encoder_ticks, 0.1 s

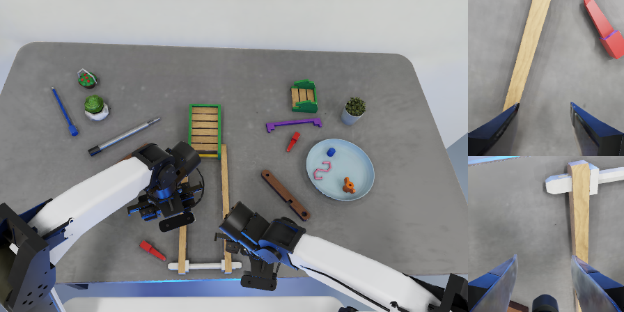R joints 55 81 54 -50 13 -119, 197 -96 81, 26 5 -96, 12 99 9, 46. L joints -39 104 80 -65 -1 121, 270 95 76, -1 0 -100, -36 93 0, 45. Camera 3 -1 842, 48 -7 -88, -1 -100 8
2678,2968,2665,1476,2191,695,46,1609,3230,2958,1311,2036,3425,45

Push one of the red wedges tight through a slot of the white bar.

2674,2965,2666,1454,2197,692,46,1610,3164,2887,1321,2036,3290,46
